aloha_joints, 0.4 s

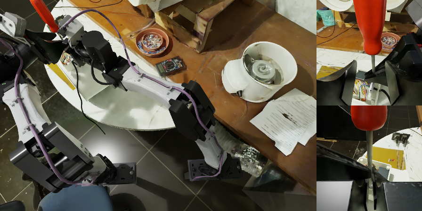R joints 51 124 105 16 -6 0, 400 313 272, 55 84 -4, 84 -55 0, 5. L joints 39 86 69 15 75 3, 391 318 330, 81 -58 -1, -58 -81 -2, 49. Camera -44 24 798, 38 -2 -92, -5 -100 0
[0.681, 1.498, 1.201, 0.264, 1.306, 0.047, 0.57, 0.889, 2.156, 1.829, 0.283, -0.096, 0.001, 0.06]

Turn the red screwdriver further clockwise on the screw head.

[0.665, 1.505, 1.194, 0.256, 1.302, 0.041, 0.57, 0.887, 2.155, 1.824, 0.312, -0.113, 0.004, 0.00]
